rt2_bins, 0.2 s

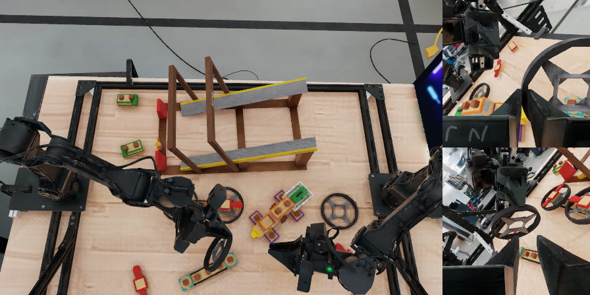R -173 -101 170, 22 96 -19, 64 -29 -71, 17. L -137 10 162, -40 -82 -41, -61 57 -55, 5. Camera -289 24 1029, 40 0 -92, 2 -100 1

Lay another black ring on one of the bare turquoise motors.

0 134 112 121 112 135 135 200 120 134 120 154 122 127 255
